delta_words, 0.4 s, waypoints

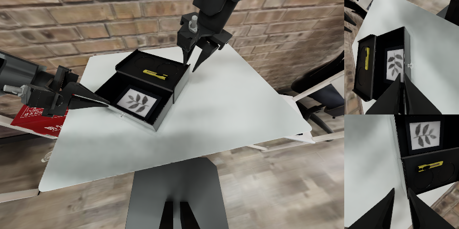R 52 168 261, -25 97 4, -79 -23 57, 29. L -187 211 158, 65 74 15, -39 50 -77, 7. Base. Camera 299, -1 87 50, 100 1 0

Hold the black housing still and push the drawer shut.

R left 6 down 11 away 5 tipaway 3 ccw 6 tipright 3 open 2 L left 27 down 15 near 5 tipaway 1 tipleft 1 close 7 B500500501
